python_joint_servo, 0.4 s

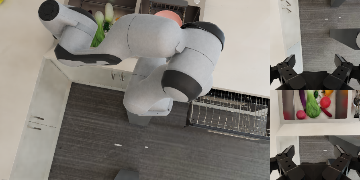R joints -10 -35 -10 -159 -14 126 35, 321 -387 475, 0 -11 -99, -100 1 0, 85. L joints -1 -40 0 -154 -1 114 46, 334 242 534, 1 -1 -100, -100 2 -1, 85. Camera -6 -7 1498, 4 -21 -98, -98 -18 0
right.servo_j([-0.183, -0.605, -0.171, -2.778, -0.248, 2.197, 0.611])
right.gripper.move(0.085)
left.servo_j([-0.013, -0.700, 0.005, -2.681, -0.015, 1.984, 0.797])
left.gripper.move(0.085)

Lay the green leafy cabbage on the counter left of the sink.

right.servo_j([-0.327, -0.346, -0.308, -2.738, -0.435, 2.476, 0.499])
